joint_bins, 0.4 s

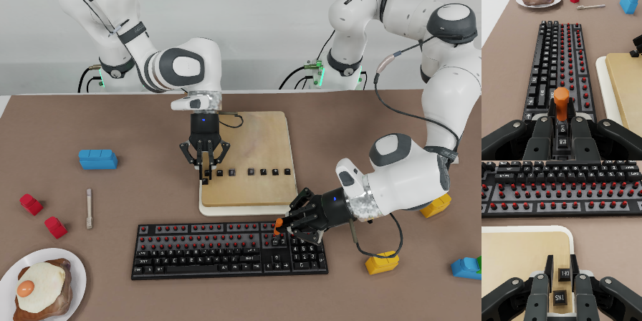R joints -18 15 55 -133 -103 142 123, 520 -87 67, 75 -1 -67, -2 -100 0, 22. L joints 35 77 -81 -86 29 130 66, 700 91 123, 0 -80 -60, -100 0 0, 14. Camera 1059 -31 876, -58 4 -81, 4 100 2

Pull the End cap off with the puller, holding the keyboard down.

144 153 125 152 133 108 114 64 128 128 128 128 128 128 128 0
